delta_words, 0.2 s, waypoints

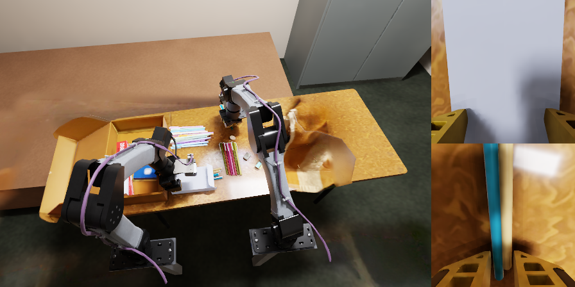R 51 839 629, -3 99 11, 95 -1 31, 14. L -155 812 360, 31 95 2, 9 -1 -100, 60. Camera 854, -2 85 53, 100 2 0

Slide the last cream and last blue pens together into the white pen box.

R left 1 up 29 away 2 tipaway 0 close 5 L left 2 down 3 near 3 tipleft 1 open 1
